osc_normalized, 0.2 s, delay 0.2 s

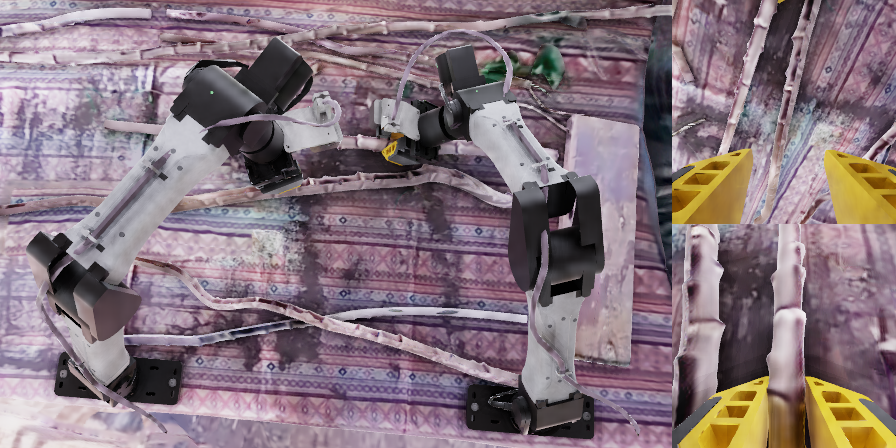R 425 -80 33, -5 66 -75, 100 4 -3, 21. L 331 83 198, 9 -18 -98, -92 -38 -1, 51. Camera 52 -17 1045, 22 2 -98, 8 -100 0

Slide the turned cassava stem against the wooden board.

[0.000, 0.005, 0.001, 0.003, 0.011, 0.000, 1.00, -0.004, 0.000, 0.005, 0.000, 0.000, 0.000, -0.09]
